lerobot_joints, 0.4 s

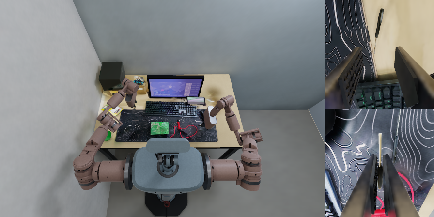R joints -53 65 69 -98 48 118 121, 419 -300 63, 0 16 -99, -100 0 0, 5. L joints -148 -93 138 -49 -37 91 -117, 615 264 80, 8 -3 -100, 99 -15 8, 35. Camera -154 14 1321, 50 1 -86, -1 -100 -1
{"right_j1.pos": -53.4, "right_j2.pos": 65.1, "right_j3.pos": 69.0, "right_j4.pos": -97.9, "right_j5.pos": 47.6, "right_j6.pos": 117.8, "right_j7.pos": 121.0, "right_grip.pos": 6, "left_j1.pos": -147.7, "left_j2.pos": -92.5, "left_j3.pos": 137.8, "left_j4.pos": -48.8, "left_j5.pos": -36.6, "left_j6.pos": 90.5, "left_j7.pos": -117.5, "left_grip.pos": 42}

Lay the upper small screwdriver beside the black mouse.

{"right_j1.pos": -55.1, "right_j2.pos": 63.7, "right_j3.pos": 69.4, "right_j4.pos": -97.9, "right_j5.pos": 47.9, "right_j6.pos": 116.1, "right_j7.pos": 119.6, "right_grip.pos": 0, "left_j1.pos": -148.8, "left_j2.pos": -93.5, "left_j3.pos": 133.1, "left_j4.pos": -34.9, "left_j5.pos": -33.7, "left_j6.pos": 82.3, "left_j7.pos": -108.3, "left_grip.pos": 43}
